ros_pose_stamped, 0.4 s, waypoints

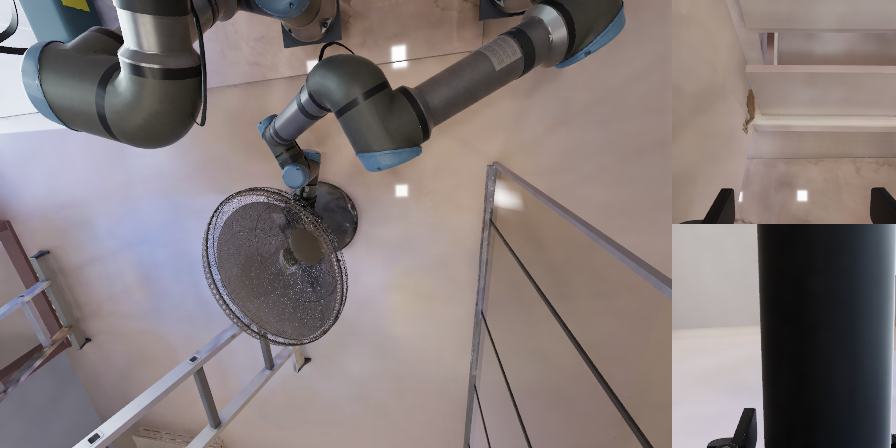R -685 386 127, -97 25 3, 25 97 0, 67. L 373 310 604, 47 0 -89, 2 -100 1, 87. Camera -239 6 1111, -36 22 -91, -9 -98 -20
right_pose: {position: {x: -0.6846, y: 0.3863, z: 0.1272}, orientation: {x: -0.089, y: -0.692, z: -0.090, w: 0.711}}
right_gripper: {position: 0.0666}
left_pose: {position: {x: 0.3730, y: 0.3096, z: 0.6041}, orientation: {x: 0.971, y: 0.009, z: 0.240, w: 0.001}}
left_gripper: {position: 0.0873}

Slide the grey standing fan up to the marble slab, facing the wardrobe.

right_pose: {position: {x: -0.6759, y: 0.3839, z: 0.1269}, orientation: {x: -0.082, y: -0.692, z: -0.078, w: 0.713}}
right_gripper: {position: 0.0657}
